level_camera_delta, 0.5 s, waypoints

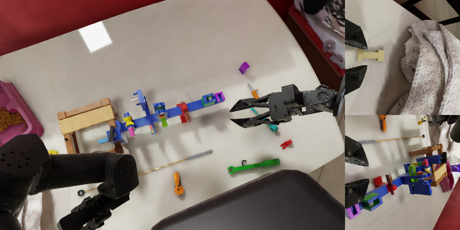R 192 781 194, -82 57 -1, -1 0 100, 24. L -310 896 -144, -60 71 -37, -54 -1 84, 31. Camera 942, 0 97 24, 100 0 0

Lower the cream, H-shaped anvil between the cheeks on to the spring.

R500500500500500500501 L476535479498500500501
